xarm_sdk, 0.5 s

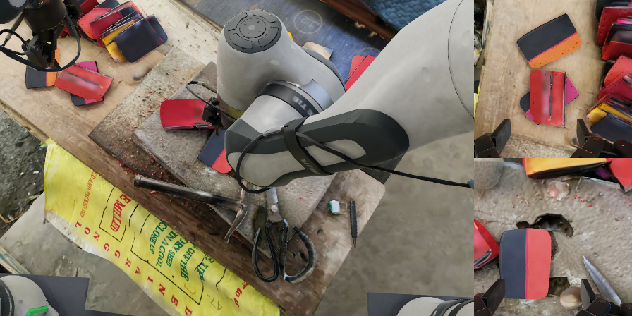R 335 -17 102, 2 0 -100, -46 -89 -1, 89. L 504 344 125, 0 0 -100, 95 -32 0, 80. Camera -1 1 876, 37 -2 -93, 5 -100 4
right.set_servo_cartesian([335.1, -16.7, 102.0, -179.7, -0.9, -27.5])
right.set_gripper_position(844)
left.set_servo_cartesian([504.1, 343.7, 125.2, 179.9, 0.1, 71.4])
left.set_gripper_position(767)

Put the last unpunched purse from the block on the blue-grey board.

right.set_servo_cartesian([343.4, 12.8, 66.6, -180.5, -0.3, -28.8])
right.set_gripper_position(846)
left.set_servo_cartesian([504.1, 344.0, 125.4, 179.8, 0.1, 71.4])
left.set_gripper_position(769)
